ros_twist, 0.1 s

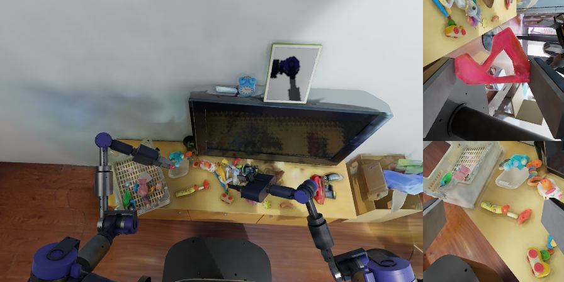R 437 -62 327, 34 78 -54, 71 -58 -39, 68. L 502 243 333, -13 -87 -47, -11 -46 88, 51. Camera 56 34 1436, 47 2 -88, 4 -100 0

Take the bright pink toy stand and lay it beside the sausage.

right_twist: {linear: {x: 0.006, y: 0.146, z: 0.137}, angular: {x: 0.52, y: -0.40, z: 0.31}}
right_gripper: {position: 0.068}
left_twist: {linear: {x: -0.063, y: -0.118, z: 0.130}, angular: {x: -0.53, y: 0.41, z: 0.25}}
left_gripper: {position: 0.045}
